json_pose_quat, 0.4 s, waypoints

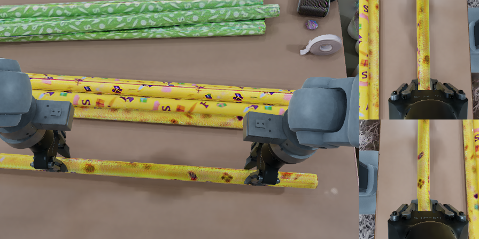R 381 -125 73, -1 24 -97, 100 -1 -1, 26. L 387 226 74, -1 -14 -99, -100 2 1, 26. Camera 94 -9 979, 40 2 -92, 5 -100 0
{"right": {"position": [0.381, -0.125, 0.073], "rotation": [0.090, -0.705, -0.698, -0.083], "gripper": 0.026}, "left": {"position": [0.387, 0.226, 0.074], "rotation": [0.053, 0.698, -0.713, 0.048], "gripper": 0.026}}

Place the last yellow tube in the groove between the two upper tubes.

{"right": {"position": [0.505, -0.144, 0.097], "rotation": [0.087, -0.707, -0.697, -0.087], "gripper": 0.017}, "left": {"position": [0.513, 0.207, 0.099], "rotation": [0.048, 0.697, -0.713, 0.051], "gripper": 0.017}}
